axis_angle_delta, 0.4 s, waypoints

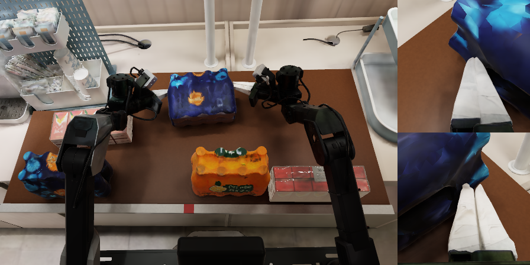R 589 -82 101, 48 84 -24, 87 -50 -1, 0. L 566 151 109, 60 -66 -45, -74 -67 -1, 0. Camera -23 3 908, 47 4 -88, -1 -100 -6

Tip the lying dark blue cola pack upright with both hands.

right position: -5.1 3.5 6.0; rotation: 0.14 -0.38 0.91 11.2
left position: -4.1 -4.2 6.0; rotation: -0.19 -0.47 -0.86 9.1
